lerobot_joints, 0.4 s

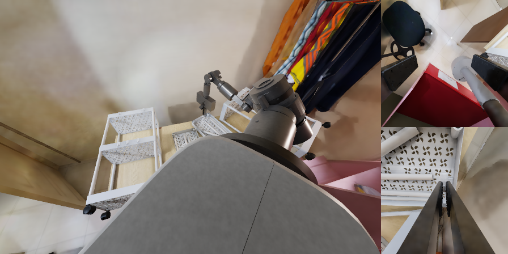R joints 132 -35 -106 -59 52 101 -92, 411 -739 92, -1 0 -100, 97 -25 -1, 4. L joints -126 -85 108 -112 -23 140 -31, 489 420 280, 5 -1 -100, 1 -100 1, 94. Torso joints 400. Base. Head -53 52. Camera 36 -49 843, 39 -51 -77, -80 -60 0
{"right_j1.pos": 131.7, "right_j2.pos": -34.8, "right_j3.pos": -106.2, "right_j4.pos": -58.8, "right_j5.pos": 51.9, "right_j6.pos": 100.9, "right_j7.pos": -92.4, "right_grip.pos": 5, "left_j1.pos": -126.0, "left_j2.pos": -84.6, "left_j3.pos": 107.8, "left_j4.pos": -111.6, "left_j5.pos": -23.1, "left_j6.pos": 140.1, "left_j7.pos": -31.0, "left_grip.pos": 100, "t1.pos": 399.9, "forward.pos": 0.0, "left.pos": 0.0, "turn_left.pos": 0.0, "pan.pos": -53.4, "tilt.pos": 51.5}

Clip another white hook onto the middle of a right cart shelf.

{"right_j1.pos": 136.9, "right_j2.pos": -30.7, "right_j3.pos": -99.9, "right_j4.pos": -67.1, "right_j5.pos": 52.2, "right_j6.pos": 115.3, "right_j7.pos": -75.2, "right_grip.pos": 0, "left_j1.pos": -126.0, "left_j2.pos": -84.6, "left_j3.pos": 107.8, "left_j4.pos": -111.6, "left_j5.pos": -23.1, "left_j6.pos": 140.1, "left_j7.pos": -31.0, "left_grip.pos": 100, "t1.pos": 399.9, "forward.pos": 0.0, "left.pos": 0.0, "turn_left.pos": 0.1, "pan.pos": -53.3, "tilt.pos": 51.6}
